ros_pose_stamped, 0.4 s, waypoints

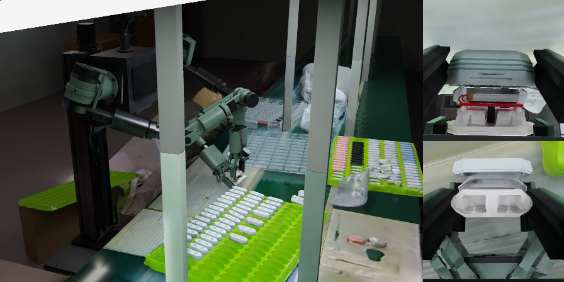R 434 20 61, -1 0 -100, -25 -97 0, 54. L 432 20 12, 78 -19 -60, 24 97 0, 62. Camera 938 -1677 846, -32 88 -34, 94 34 0
right_pose: {position: {x: 0.4339, y: 0.0204, z: 0.0610}, orientation: {x: 0.992, y: -0.124, z: -0.005, w: 0.000}}
right_gripper: {position: 0.0541}
left_pose: {position: {x: 0.4318, y: 0.0204, z: 0.0122}, orientation: {x: 0.109, y: 0.886, z: -0.054, w: 0.446}}
left_gripper: {position: 0.0623}

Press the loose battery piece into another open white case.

right_pose: {position: {x: 0.4379, y: 0.0189, z: 0.0457}, orientation: {x: 0.992, y: -0.126, z: -0.025, w: -0.007}}
right_gripper: {position: 0.0677}
left_pose: {position: {x: 0.4313, y: 0.0214, z: 0.0096}, orientation: {x: 0.115, y: 0.889, z: -0.051, w: 0.441}}
left_gripper: {position: 0.0586}
